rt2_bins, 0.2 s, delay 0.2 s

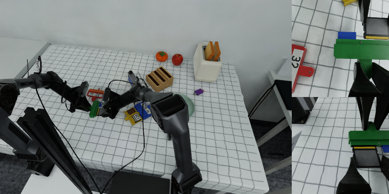R 260 98 79, -16 75 -64, 99 13 -8, 45. L 269 193 72, -1 -55 -84, -99 -14 10, 20. Camera -158 -172 766, 61 9 -78, 16 -99 1

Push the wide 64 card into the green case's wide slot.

0 128 130 128 128 128 128 255 128 128 128 128 128 128 255
